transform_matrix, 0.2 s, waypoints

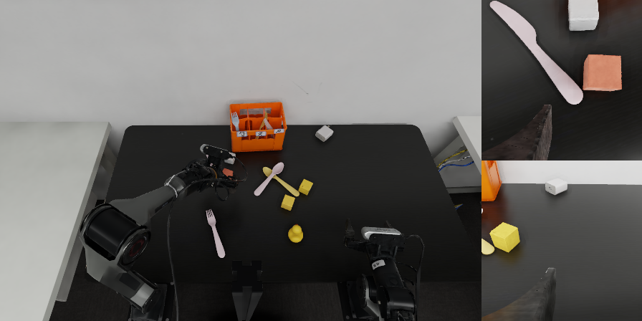R 170 -314 118, 92 -10 -39, -8 -100 5, 100. L 345 115 81, 45 -19 -87, -38 -93 0, 100. Camera -97 46 880, 54 0 -84, -1 -100 0
right matrix: 0.388 -0.084 0.918 0.170 0.011 -0.995 -0.096 -0.314 0.921 0.047 -0.386 0.118; gripper: 0.100
left matrix: 0.811 -0.376 0.448 0.345 -0.327 -0.927 -0.185 0.115 0.485 0.004 -0.875 0.081; gripper: 0.100

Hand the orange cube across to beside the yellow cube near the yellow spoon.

left matrix: 0.809 -0.385 0.444 0.346 -0.337 -0.923 -0.187 0.111 0.481 0.002 -0.876 0.079
